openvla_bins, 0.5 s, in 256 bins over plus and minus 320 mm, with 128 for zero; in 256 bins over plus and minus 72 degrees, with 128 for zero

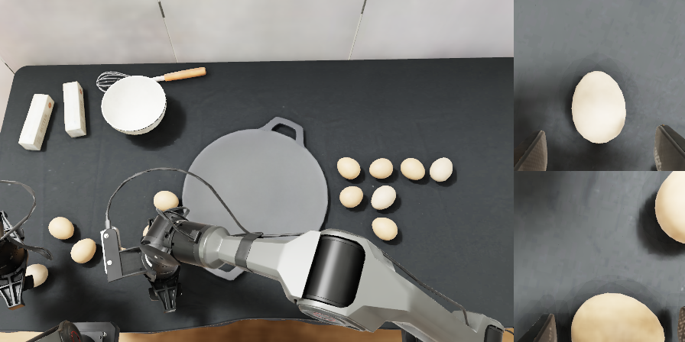R -183 191 834, -24 43 87, -25 -89 38, 65. L -418 174 789, -15 43 89, -37 -86 35, 60. Camera 866, -2 -38 -92

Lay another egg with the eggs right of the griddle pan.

127 128 128 128 127 128 148 128 128 128 128 128 128 150
